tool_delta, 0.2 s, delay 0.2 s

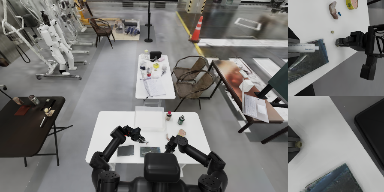R 260 1249 425, 0 100 1, -84 0 55, 10. L 14 1147 480, 76 60 -25, -31 0 -95, 17. Camera 1263, 1 74 68, 100 -2 0

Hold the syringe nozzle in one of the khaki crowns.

R501498483500500500490 L502501502501502497483
